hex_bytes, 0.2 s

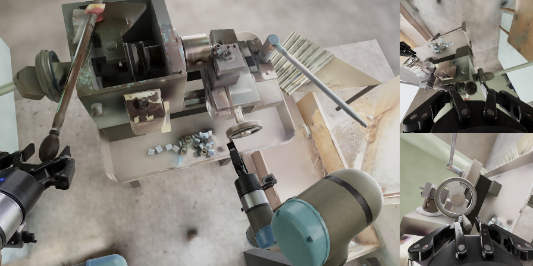R 228 890 250, -25 28 93, 42 89 -15, 38. L -223 568 141, 5 71 70, -100 0 7, 63. Camera 1795, 12 94 32, 99 -13 0

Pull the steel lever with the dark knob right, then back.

84187181080C80861A9438008008008008008004A3
